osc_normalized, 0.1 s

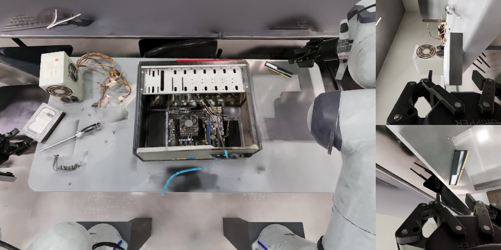R 727 -436 102, 36 55 -75, -85 52 -2, 56. L 399 662 17, 71 -71 3, 0 -4 -100, 81. Camera 169 20 797, 33 -1 -94, 1 -100 1

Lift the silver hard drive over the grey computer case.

[-0.001, 0.001, -0.002, 0.000, 0.000, -0.006, -0.25, 0.013, -0.014, 0.001, 0.006, -0.002, 0.003, -0.81]
